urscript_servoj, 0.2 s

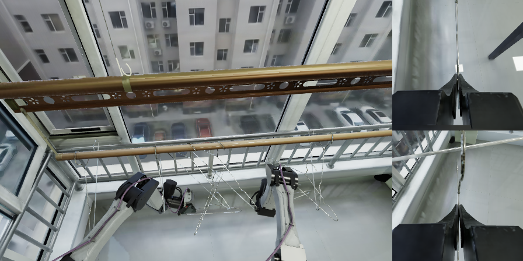R joints -13 178 73 79 59 21, 383 -540 -217, 27 -94 -23, -96 -28 1, 2. L joints -31 179 96 39 54 35, 351 -52 -256, -6 -91 -41, -100 5 4, 3. Camera -112 -49 810, 70 -3 -71, -4 -100 -1
servoj([-0.2295, 3.0980, 1.2820, 1.3750, 1.0210, 0.3703]) # right
rq_move(249) # right
servoj([-0.5449, 3.1271, 1.6721, 0.6835, 0.9435, 0.6195]) # left
rq_move(248) # left

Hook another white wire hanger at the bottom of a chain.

servoj([-0.2218, 3.1646, 1.3381, 1.4001, 1.0263, 0.3544]) # right
rq_move(255) # right
servoj([-0.5374, 3.1637, 1.7137, 0.6881, 0.9273, 0.6266]) # left
rq_move(255) # left
